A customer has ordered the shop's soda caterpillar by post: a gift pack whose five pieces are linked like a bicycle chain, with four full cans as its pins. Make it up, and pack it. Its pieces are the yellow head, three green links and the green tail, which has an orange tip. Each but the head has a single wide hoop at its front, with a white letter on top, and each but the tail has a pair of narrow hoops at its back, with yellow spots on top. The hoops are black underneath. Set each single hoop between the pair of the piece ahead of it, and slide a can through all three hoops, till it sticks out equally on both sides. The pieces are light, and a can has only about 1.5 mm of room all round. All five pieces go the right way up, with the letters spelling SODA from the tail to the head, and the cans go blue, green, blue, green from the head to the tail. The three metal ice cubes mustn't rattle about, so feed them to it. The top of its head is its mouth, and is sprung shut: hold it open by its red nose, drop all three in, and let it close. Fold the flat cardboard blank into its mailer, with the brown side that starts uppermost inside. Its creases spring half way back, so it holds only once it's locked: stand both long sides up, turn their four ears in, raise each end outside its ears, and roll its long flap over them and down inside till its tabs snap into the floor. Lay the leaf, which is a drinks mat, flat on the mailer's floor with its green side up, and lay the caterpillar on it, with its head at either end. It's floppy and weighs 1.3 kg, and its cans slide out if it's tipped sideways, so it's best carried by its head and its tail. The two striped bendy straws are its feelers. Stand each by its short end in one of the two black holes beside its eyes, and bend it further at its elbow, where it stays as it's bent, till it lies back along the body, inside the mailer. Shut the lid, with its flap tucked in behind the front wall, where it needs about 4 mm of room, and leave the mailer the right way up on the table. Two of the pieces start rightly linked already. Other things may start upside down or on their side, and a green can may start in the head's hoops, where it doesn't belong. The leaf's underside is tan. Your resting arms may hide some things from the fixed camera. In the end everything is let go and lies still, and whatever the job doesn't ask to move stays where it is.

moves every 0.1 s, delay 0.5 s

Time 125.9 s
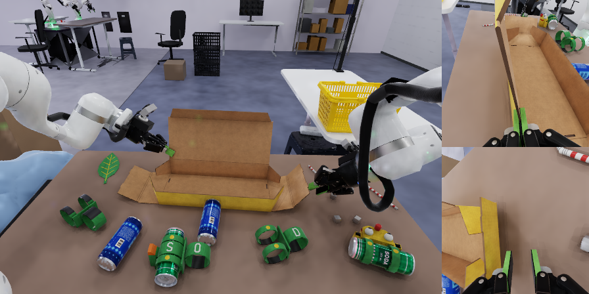C533 R576640402449577538581558493031e602512293 L459629435586546477488474404004e383543345

R480492503
R479493501
R476493501
R477493501
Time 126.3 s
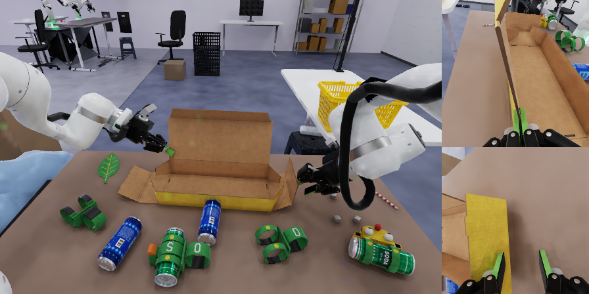C533 R564639403449577538582557493053e599513295 L459629435586546477488474404004e383543345

R481497502
R485500502
R481499503
R488500501
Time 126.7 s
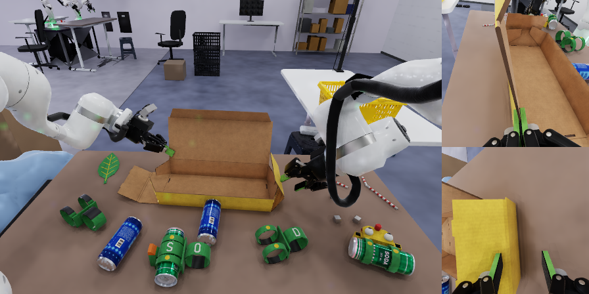C533 R554636404449577539582557493058e598513294 L459629435586546477488474404004e383543345

R492502501
R492503501
R489503501500500499500
R491502501
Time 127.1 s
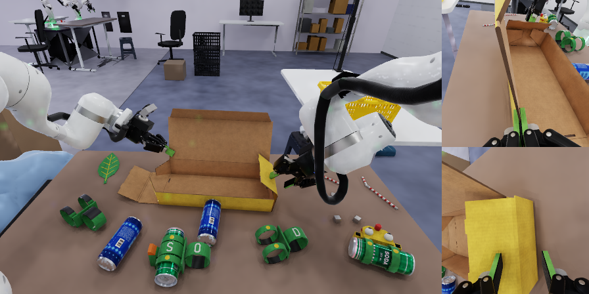C533 R545634405449577539582557493058e596513295 L459629435586546477488474404004e383543345

R492502501
R495502501
R496504501499500496500
R495505500499500493500
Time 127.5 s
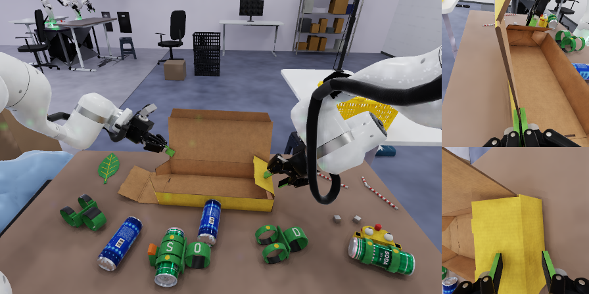C533 R542634405449577539582557493058e594513296 L459629435586546477488474404004e383543345

R494505500499500493500
R496505500499500497500
R501503500
R501502500
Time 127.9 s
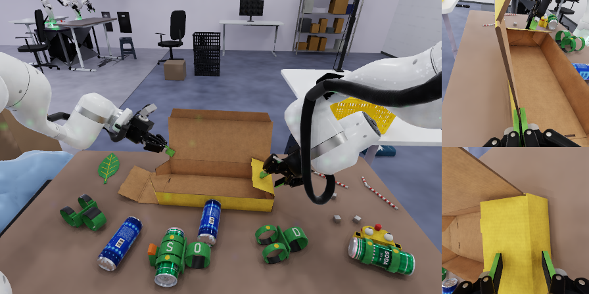C533 R539634406450578539583556493058e593514297 L459629435586546477488474404004e383543345

R501502500
R501502500
R501502500
R501502500
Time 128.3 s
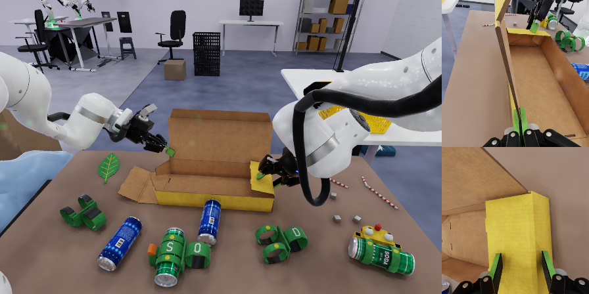C533 R537635406455581538586550493058e592514297 L459629435586546477488474404004e383543345

R501502500
R501502500
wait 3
R500501498500500498500 L500500498
R499502496500500496500 L500500496
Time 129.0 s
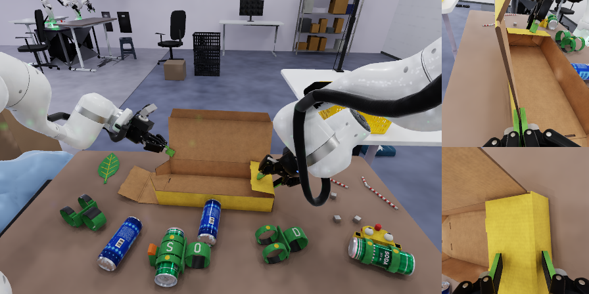C533 R537635406455581538586551493058e592514297 L459629435586546477488474404004e383543345

R499503493499501495500 L499500494
R498503492499501496500 L499500493
R498502493500500496500 L499500493
R499501493500500496500 L499500494
R499500494 L499500496
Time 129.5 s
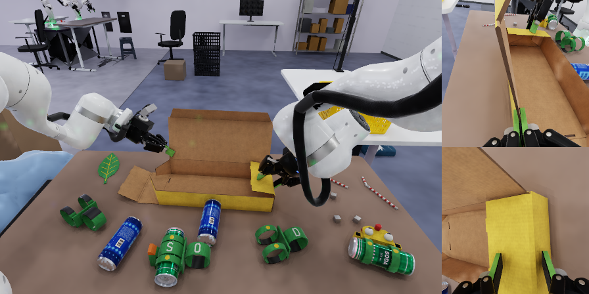C533 R538635406457582538587549493058e592514297 L459629435586546477488474404004e383543345

R499499496 L499500498
R499496499
R499495499
R499495499
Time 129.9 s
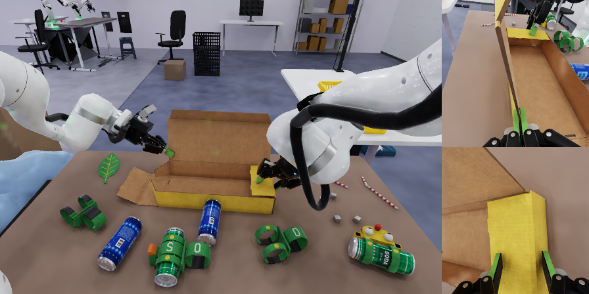C533 R537637403462585537590544493058e591514297 L459629433586546477488474404004e383542344

R499496499
R499497499
R499497499
R499497499
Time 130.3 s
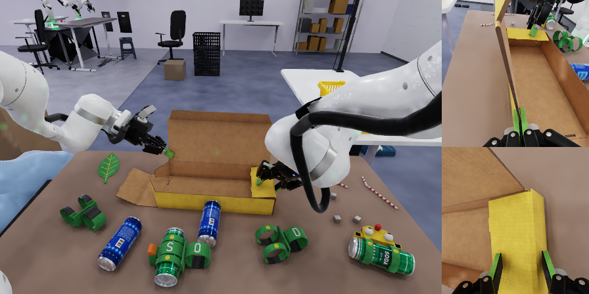C533 R537637402463586537590542492058e591514297 L459629432586546477488474404004e383541343

R499497499
R499497499
R499497500
R499498500
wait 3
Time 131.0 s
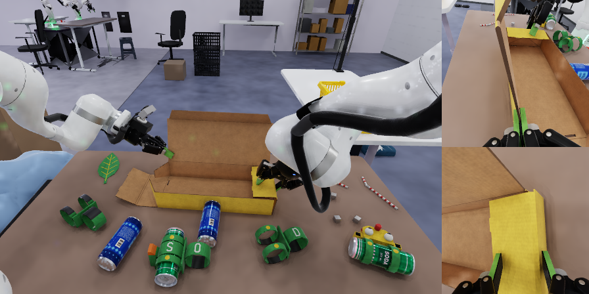C533 R537637402463585537590542492058e592514296 L458629432586546477488474404004e382541343

hold
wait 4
R498502500500500498494
R497503500500500496494
R499506500500501491494
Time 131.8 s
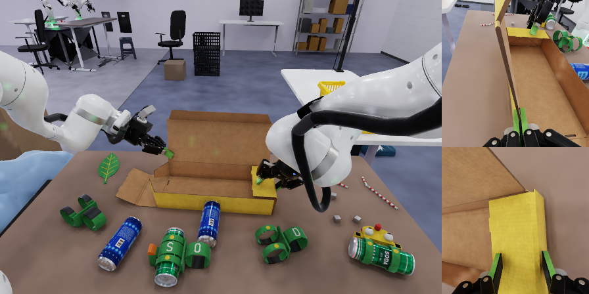C533 R537636402463585537590542492058e592514296 L458629432586546477488474404004e382541343

R501508500499501487500
R500508500498500487492
R502509499498500487493
R503510499499501484495
R503511500499501483493
R505511501499501481493
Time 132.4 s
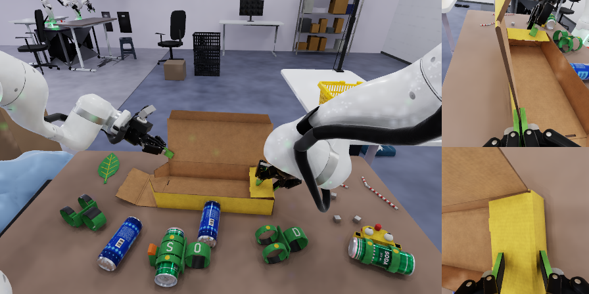C533 R537637402470588537593535492052e592514296 L458629432586546477488474404004e382541343

R506510502499501487486
R504509502500500494492
R503508501499499498493
R502508500500500499494
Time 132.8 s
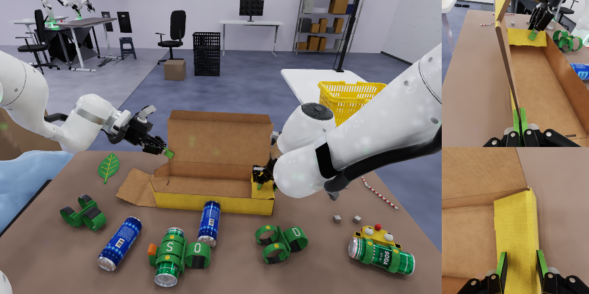C533 R537640401487593535598516492044e591514298 L458629432586546477488474404004e383541343

R502508500500500500494
R502508500
R503507499500500500476
R505506499500500500476
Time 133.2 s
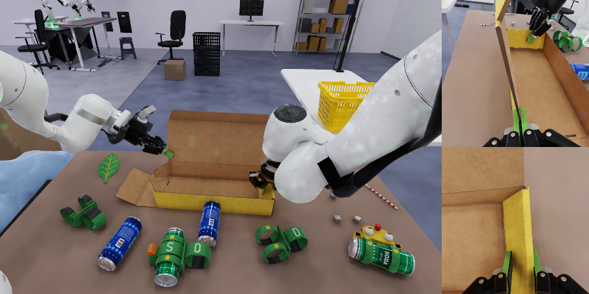C533 R539643402502594534600501491030e589516300 L458629432586546477488474404004e383541343

R505505499500500500479
R501504499500499500488
R500504499499499500491
R500504499499499500491
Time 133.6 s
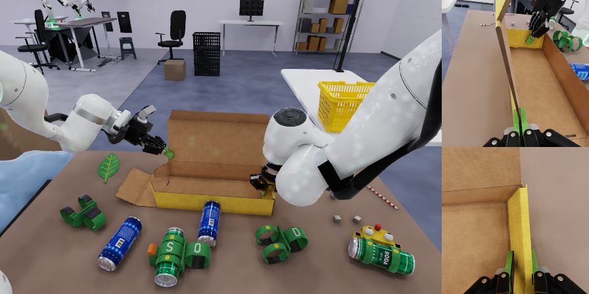C533 R540645402503594534600500491023e588516301 L458629432586546477488474404004e383541343

R500504499499499500491
R500504499
R500504499
R500504499
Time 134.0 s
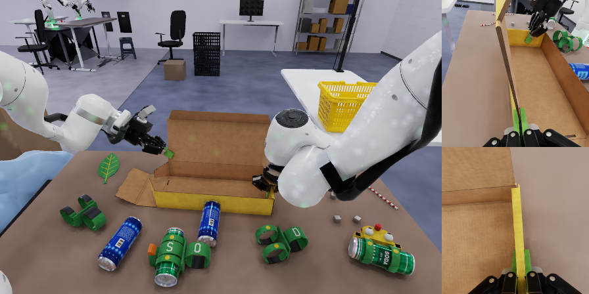C533 R541645402503594535600500491010e588516301 L458629432586546477488474404004e382541343

R500504499
R500504499 L501500500500500500520
R500504499 L501499500500500500520
R500504499 L500500500500500500518
R500504499 L498500501500499500508
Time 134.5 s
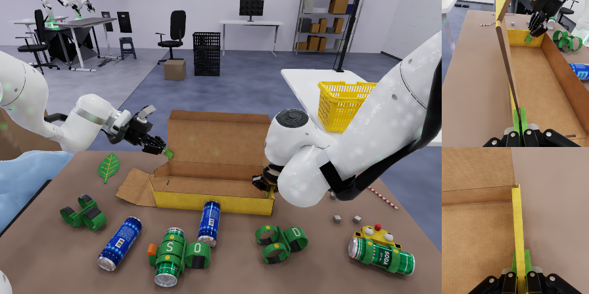C533 R541645402503594534600500491010e588516301 L458629432586546477488474404004e382541343

R500504499 L486494504
R500504499 L476489506
R500504499 L460490500489494508500
R500504499 L453496491478488515500
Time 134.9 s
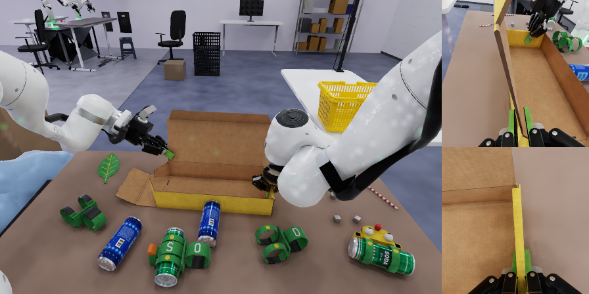C533 R541645402503594534600500491010e588516301 L459628432586545476488474404020e382541343

R500504499 L456503483475482519482
R500504499 L459507479475479519482
R500504499 L461511478477476517486
R500504499 L461508479480474515500
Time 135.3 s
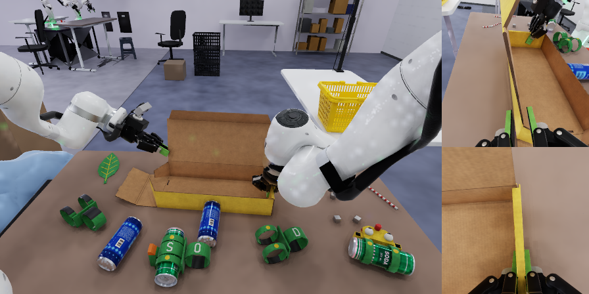C533 R541645402503594534600500492010e588516301 L450626433586547477493467406024e381539341

R500504499 L462507480484471510500
R500504499 L463506480487470506500
R500504499 L465510481491469502500
R500504499 L467511483493470499494
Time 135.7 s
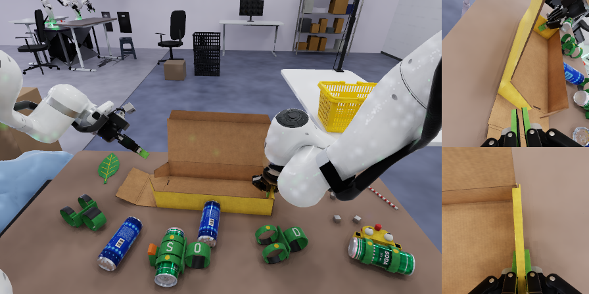C533 R541645402503594534600500492010e588516301 L433628426578560482531438428005e383530332

R500504499 L471514483495471495514
R500504499 L473516484496471492500
R500504499 L488523490498482495500
R500504499 L504528493500493498491
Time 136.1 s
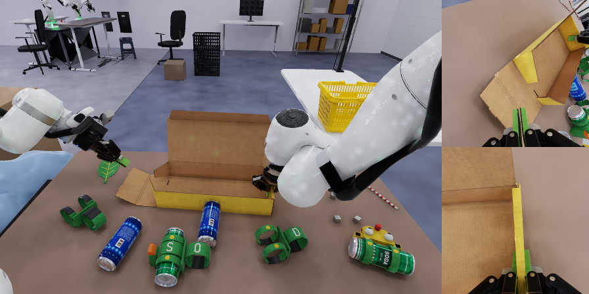C533 R541645402503594534600500492010e588516301 L420631420575566499559431459005e385522321

R500504499 L512523501500499500486
R500504499 L507518502501499500490
R500504499 L501506501
R500504499
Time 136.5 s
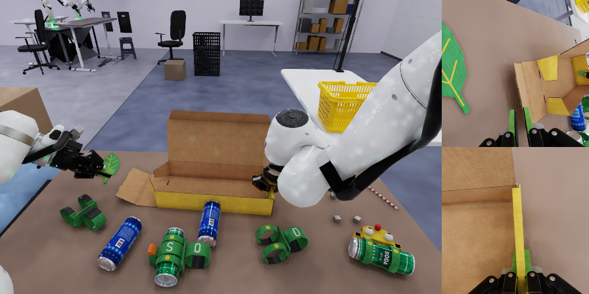C533 R541645402503594534600500492010e588516301 L408639413575560526564424492020e386518313

R500504499 L498500500
R500504499 L498500500
R500504499 L498500500
R500504499
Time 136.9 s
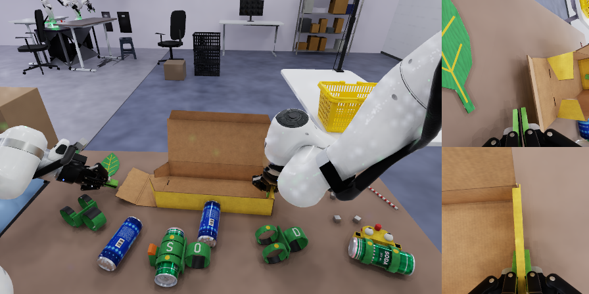C533 R541645402503594534600500492010e588516301 L412646413575560527564423493005e385520316

R500504499
R500504499
R500504499
R500504499 L510500498
R500504499 L521501495
R500504499 L522501496
R500504499 L514499499
R500504499 L504491501500500505514
R500504499 L503486500500500510510
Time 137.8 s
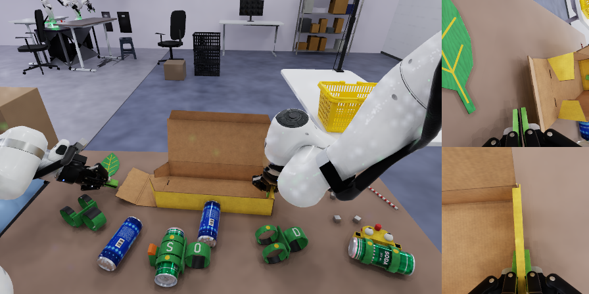C533 R541645402503594534600500492010e588516301 L412646413575560527564423493005e385520316

R500504499 L507483498501500515521
R500504499 L510486497501500516511
R500504499 L511496498500500513525
R500504499 L513500499500500509515
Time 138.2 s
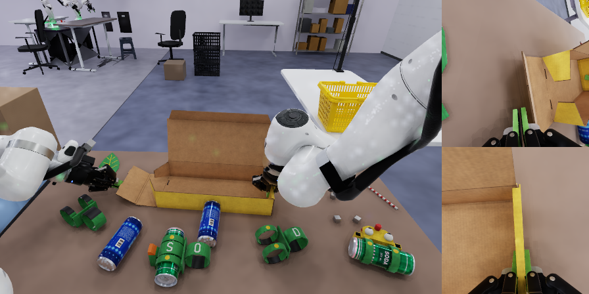C533 R541645402503594534600500492010e588516301 L419646412575561527565424493007e388518314

R500504499 L518502499500500504524
R500504499 L522500498499499501515
R500504499 L530492498500499500511
R500504499 L532488497
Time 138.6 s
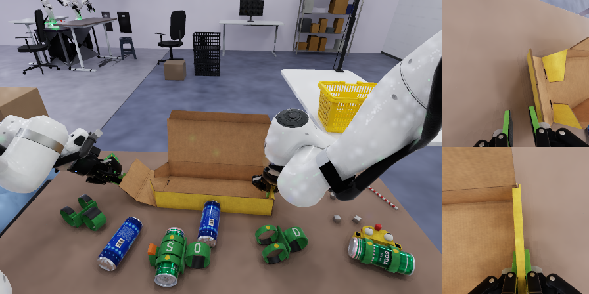C533 R541645402503594534600500492010e588516301 L421640411561574529578438491029e395515306

R500504499 L522491498
R500504499 L522492498
R500504499 L526492498
R500504499 L536491497
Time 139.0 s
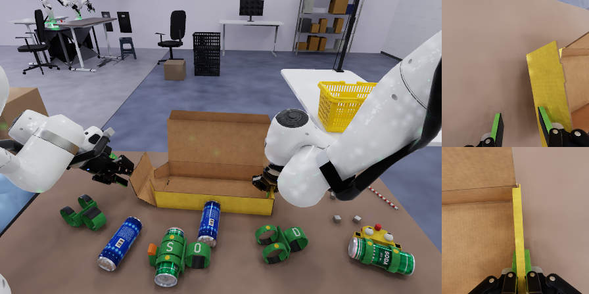C533 R541645402503594534600500492010e588516301 L429640411557577529581443492054e398514303

R500504499 L534494497
R500504499 L526500497
R500504499 L524502499500500502500
R500504499 L517504500500500506500
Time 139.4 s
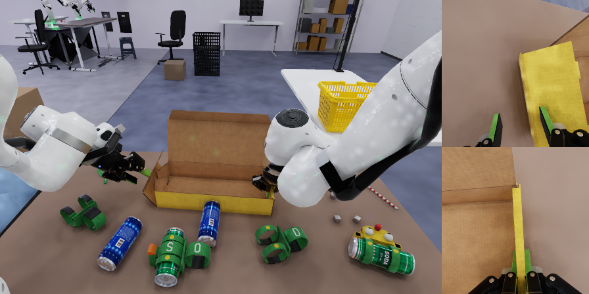C533 R541645402503594534600500492010e588516301 L439636410557577529582443492058e401513300

R500504499 L512505500500500509500
R500504499 L504507500500500511500
R500504499 L502508500501500513500
R500504499 L500509500501500516493
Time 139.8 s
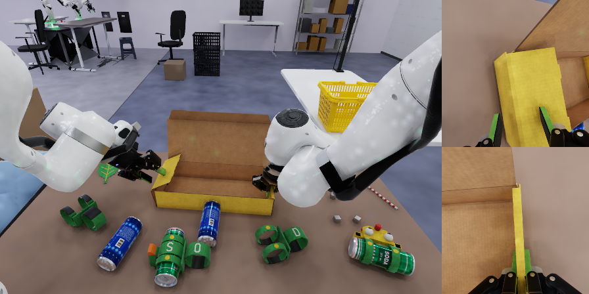C533 R541645402503594534600500492010e588516301 L451634408556577529582443491058e404513299

R500504499 L500509500501499517493
R500504499 L499509501501499516488
R500504499 L498507501501499511493
R500504499 L498506501500500510495
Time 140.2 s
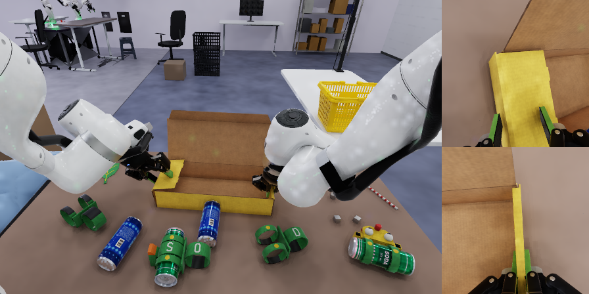C533 R541645402503594534600500492010e588516301 L455636408546584530589455490058e406514300

R500504499 L498505501501500509500
R500504499 L496508501501499513493
R500504499 L495510501501499515493
R500504499 L494511501501499513488
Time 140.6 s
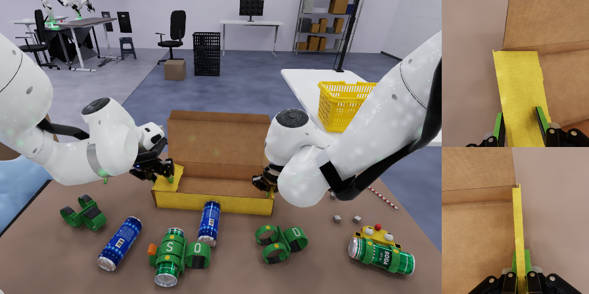C533 R541645402503594534600500492010e588516301 L455639408527591532596475490046e406514301

R501504499 L494509503501499509493
R501503499 L496507502500500503495
R501503499 L497506502500500501494
R501504499 L498506501500500500494
